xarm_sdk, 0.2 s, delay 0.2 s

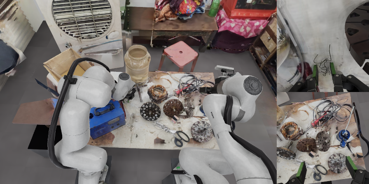R 349 -361 412, 50 1 -87, -3 -100 -3, 88. L 502 131 14, 6 1 -100, 19 -98 0, 31. Camera -173 37 1170, 55 0 -83, 3 -100 2
right.set_servo_cartesian([349.3, -360.9, 411.6, -177.9, -29.7, -2.7])
right.set_gripper_position(850)
left.set_servo_cartesian([502.4, 131.5, 14.0, -179.8, -3.3, 11.1])
left.set_gripper_position(299)

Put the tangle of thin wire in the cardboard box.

left.set_servo_cartesian([494.8, 128.9, 110.7, -179.5, -4.7, 16.5])
left.set_gripper_position(0)
